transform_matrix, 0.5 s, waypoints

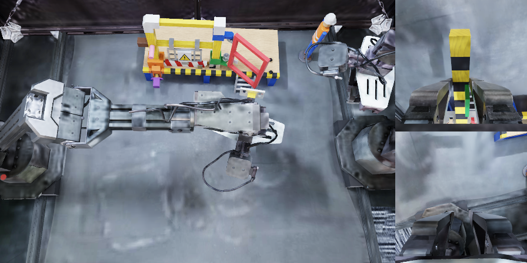R 89 -328 211, 1 0 -100, 97 -25 1, 21. L 52 -110 112, 23 -14 -96, 24 97 -8, 19. Camera -177 20 787, 31 -1 -95, -3 -100 0
right matrix: 0.247 0.969 0.007 0.089 0.969 -0.247 0.003 -0.328 0.005 0.006 -1.000 0.211; gripper: 0.021
left matrix: -0.944 0.242 0.225 0.052 0.214 0.967 -0.141 -0.110 -0.252 -0.085 -0.964 0.112; gripper: 0.019

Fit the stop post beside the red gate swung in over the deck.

right matrix: 0.249 0.968 0.007 0.089 0.968 -0.249 0.004 -0.327 0.005 0.006 -1.000 0.211
left matrix: -0.977 -0.129 0.172 0.049 -0.157 0.974 -0.162 -0.071 -0.147 -0.185 -0.972 0.176; gripper: 0.000
